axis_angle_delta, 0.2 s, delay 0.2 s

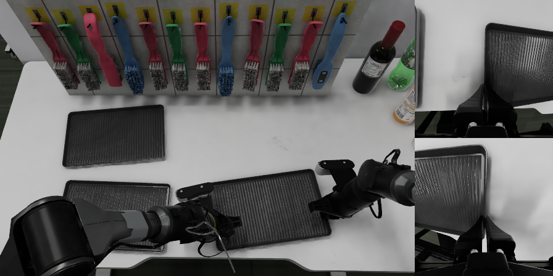R 230 -245 18, -3 21 -98, 16 -96 -21, 5. L 185 15 19, 16 -18 -97, 17 -96 21, 4. Camera -6 -2 853, 46 4 -89, 3 -100 -3

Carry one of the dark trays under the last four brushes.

right position: 3.5 -0.9 4.1; rotation: -0.07 -0.20 -0.98 2.3; gripper: 0.0
left position: 4.2 -0.7 4.1; rotation: 0.03 -0.24 -0.97 2.1; gripper: 0.0
